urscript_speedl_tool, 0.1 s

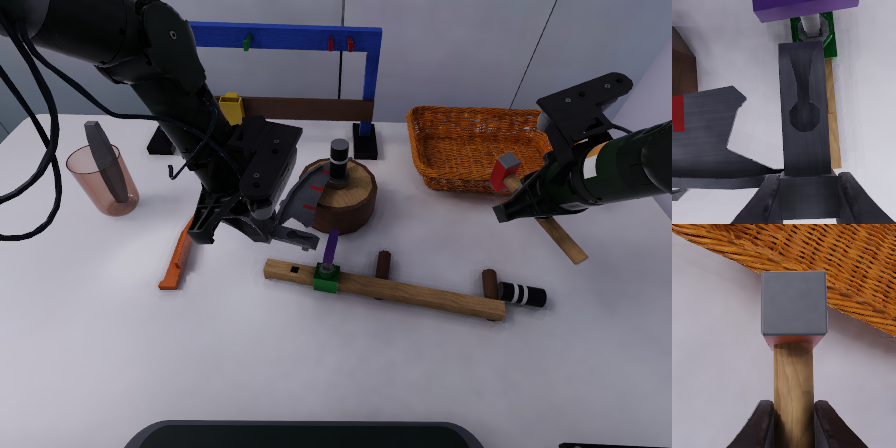R 262 330 342, -3 81 58, 91 -21 35, 16. L -80 346 296, 33 94 -6, -24 2 -97, 24. Camera 439, 2 76 65, 100 -3 0

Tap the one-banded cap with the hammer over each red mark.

speedl(in_tool([-0.094, 0.109, 0.020, -0.09, 0.01, 0.43]), a=5) # right
rq_move(255) # right
speedl(in_tool([0.000, 0.000, 0.000, 0.00, 0.00, 0.00]), a=5) # left
rq_move(255) # left
